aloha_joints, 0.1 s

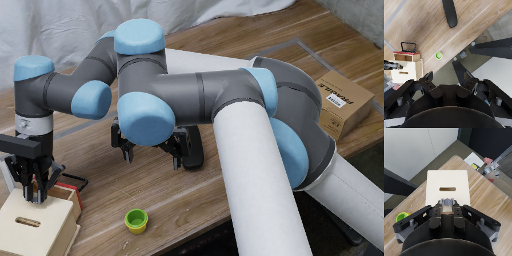R joints -141 -35 40 -93 -65 -95, 490 462 149, -29 31 -91, 72 69 0, 22. L joints -204 -116 117 -90 -91 17, 329 245 295, -2 0 -100, -66 -75 2, 85. Camera -208 477 1013, 59 -35 -73, -51 -86 0
[-3.560, -2.016, 2.037, -1.569, -1.585, 0.299, 1.00, -2.454, -0.610, 0.704, -1.628, -1.134, -1.655, 0.25]

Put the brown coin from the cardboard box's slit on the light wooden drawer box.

[-3.560, -2.016, 2.037, -1.569, -1.585, 0.299, 1.00, -2.452, -0.607, 0.707, -1.636, -1.134, -1.653, 0.00]
